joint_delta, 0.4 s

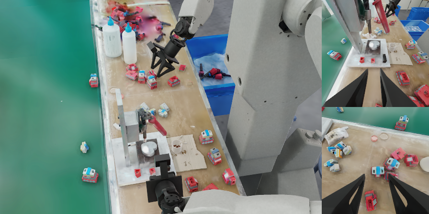R joints 40 -77 13 129 -72 -14 -31, 335 -315 80, 59 14 -79, 23 -97 -1, 55. L joints -1 59 -27 -101 25 -4 60, 414 218 105, 2 -87 -49, -100 -2 0, 29. Camera 523 835 1027, -13 -70 -71, -98 18 0

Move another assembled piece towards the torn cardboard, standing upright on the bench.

R477519517489514494507501
